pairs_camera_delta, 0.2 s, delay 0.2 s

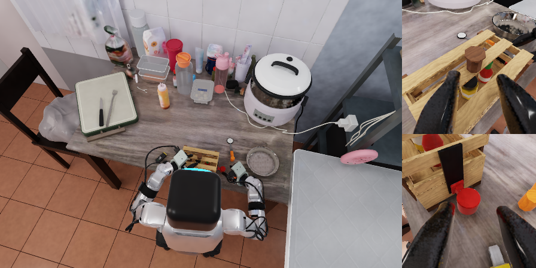R 133 180 1219, -61 -31 73, 73 -57 37, 42. L -37 122 1144, 75 -23 62, 56 72 -42, 38. Camera 1191, 2 -51 -86

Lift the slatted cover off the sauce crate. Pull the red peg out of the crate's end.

R: position x=+1 y=+8 z=-2 rotation rx=-2.5 ry=-2.4 rz=-7.4 grip=-1 | L: position x=+2 y=-1 z=+1 rotation rx=+0.3 ry=-0.1 rz=+0.2 grip=-1
